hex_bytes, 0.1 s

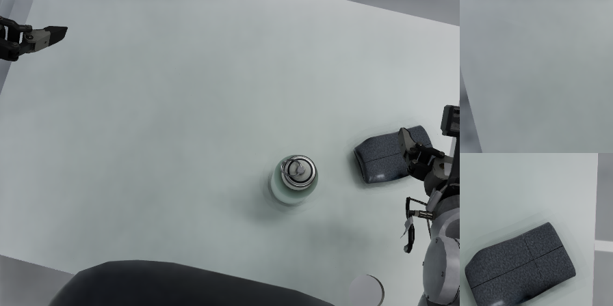R 313 809 196, 12 56 82, 99 -1 -14, 121. L -265 678 337, 41 60 69, 85 1 -52, 121. Camera 990, 0 98 20, 100 0 0

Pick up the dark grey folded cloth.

7EE7DE80A8A97EE7700007CA8888207B183681A000
